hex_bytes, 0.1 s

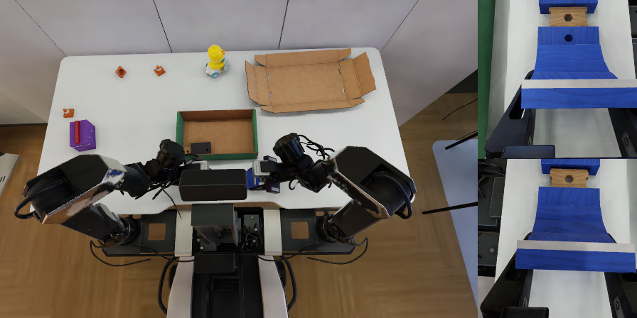R 41 798 194, -76 65 -4, -5 0 100, 54. L -87 797 190, 76 65 2, 3 0 -100, 54. Camera 820, 0 95 31, 100 0 0

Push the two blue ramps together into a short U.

80F80180A800800800DE380B7FF807800800800DC8
